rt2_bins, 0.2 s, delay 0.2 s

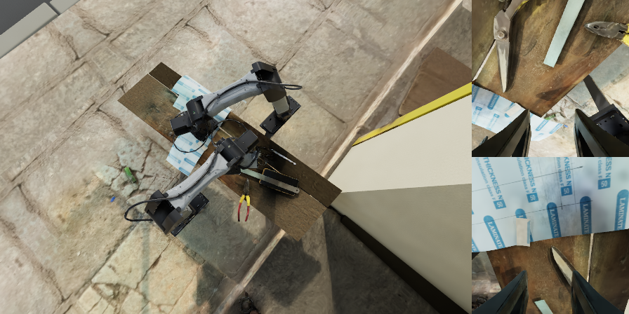R 165 7 133, 1 -2 -100, 3 -100 2, 40. L -5 34 181, 4 -2 -100, -72 69 -5, 42. Camera -110 132 1077, 12 -14 -98, -72 -69 1

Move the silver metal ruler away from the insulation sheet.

0 125 133 119 128 129 127 152 109 119 116 133 128 108 147
